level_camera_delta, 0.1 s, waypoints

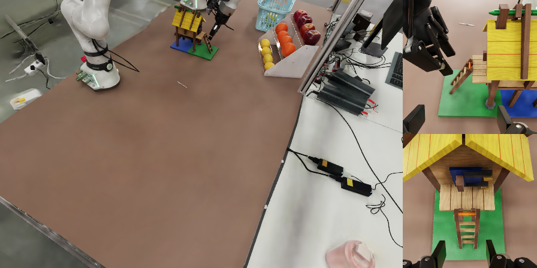R 114 736 1263, -32 93 16, 40 -2 92, 52. L 131 686 1399, -31 65 -69, -91 0 41, 89. Camera 862, 5 82 58, 100 -6 0

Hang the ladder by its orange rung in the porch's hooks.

R500499500499501500501 L501501500500500500501
